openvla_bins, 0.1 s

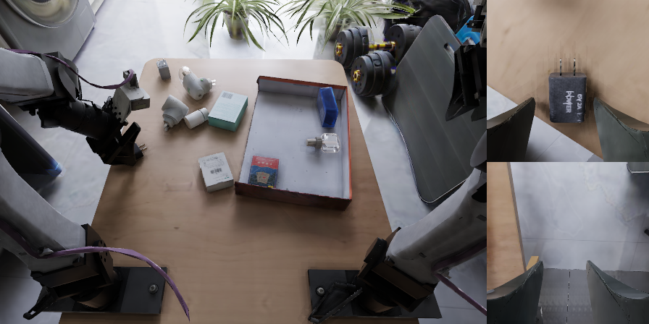R 394 -90 522, 1 20 98, 100 1 -1, 44. L -266 -24 662, 44 24 86, 60 63 -48, 61. Camera 547, 0 -58 -82

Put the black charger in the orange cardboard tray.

128 128 128 128 128 128 132 128 128 128 128 127 127 165
